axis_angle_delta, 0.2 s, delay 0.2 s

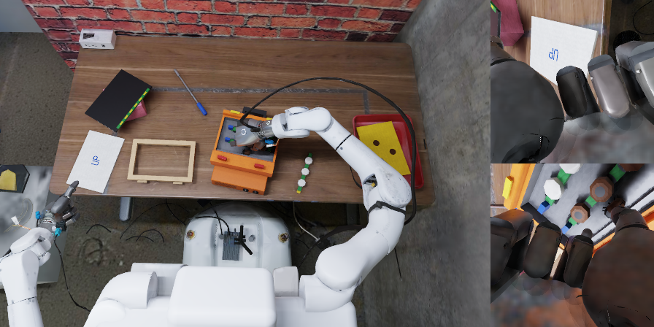R 494 -33 131, 11 -2 -99, -30 -95 -1, 34, tips -21 -134 248, -18 -176 248, -3 -137 150, 18 -140 143, 34 -152 127. L 312 547 129, 78 -55 -31, -4 45 -89, 91, tips -59 115 239, -61 221 237, -19 146 142, 0 150 132, 19 159 122. Camera 29 -29 1306, 32 0 -95, 3 -100 1

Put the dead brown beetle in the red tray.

right position: -0.3 0.1 -0.9; rotation: 0.00 0.11 0.99 0.6; gripper: 3.6; thumb: 0.0 -0.1 0.0; index: 0.0 0.1 0.0
left position: 0.0 0.0 0.0; rotation: -0.31 -0.93 -0.18 0.2; gripper: 9.4; thumb: 0.0 0.1 0.0; index: 0.0 -0.1 0.0
